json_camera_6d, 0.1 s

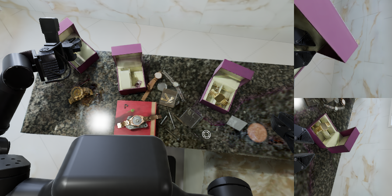R 411 64 588, -24 -57 79, 96 -27 10, 21. L -303 -243 807, 3 -54 84, 100 2 -2, 10. Camera 761, -1 -29 -96
{"right": {"position": [0.411, 0.064, 0.588], "rotation": [-0.161, -0.778, -0.608, 0.957, -0.273, 0.096], "gripper": 0.021}, "left": {"position": [-0.303, -0.243, 0.807], "rotation": [0.009, -0.841, -0.541, 1.000, 0.022, -0.018], "gripper": 0.010}}

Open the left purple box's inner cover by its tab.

{"right": {"position": [0.411, 0.064, 0.588], "rotation": [-0.161, -0.778, -0.608, 0.957, -0.273, 0.096], "gripper": 0.021}, "left": {"position": [-0.304, -0.243, 0.804], "rotation": [0.031, -0.830, -0.557, 1.000, 0.029, 0.011], "gripper": 0.007}}
